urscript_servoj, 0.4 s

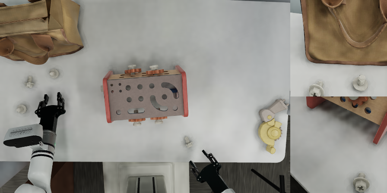R joints -41 90 -123 -123 -139 -36 -221, 167 -182 67, 47 38 -80, 69 -72 7, 52. L joints -2 -93 132 100 12 -49 -75, 381 313 66, 69 11 -72, 16 -99 0, 38. Camera 489 4 858, -13 0 -99, 0 -100 0
servoj([-0.7107, 1.5637, -2.1493, -2.1511, -2.4241, -0.6224, -3.8549]) # right
rq_move(42) # right
servoj([-0.0304, -1.6160, 2.3010, 1.7454, 0.2075, -0.8599, -1.3007]) # left
rq_move(97) # left

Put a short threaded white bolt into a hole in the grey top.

servoj([-0.7027, 1.5662, -2.1248, -2.1573, -2.4188, -0.6804, -3.7556]) # right
rq_move(45) # right
rq_move(93) # left
